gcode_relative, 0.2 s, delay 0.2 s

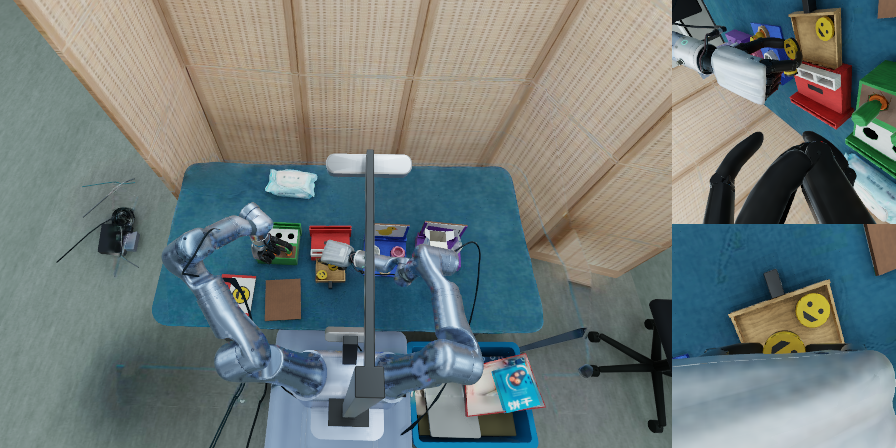R 385 52 63, -15 11 -98, 28 96 6, 34, tips -8 96 116, -25 123 142, -25 80 84, -39 82 69, -57 80 62. L 387 202 189, 38 -80 -47, 25 58 -77, 36, tips 28 91 118, 56 120 141, 46 80 85, 53 84 62, 67 80 48. Camera -134 30 1366, 47 1 -88, 3 -100 0

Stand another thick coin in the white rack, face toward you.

T1 G91 G1 X1.6 Y-0.1 Z7.1 A2.4 B0.0 C-2.0 S23.9
T2 G91 G1 X-4.5 Y-20.2 Z1.3 A-0.2 B0.0 C-0.2 S27.1
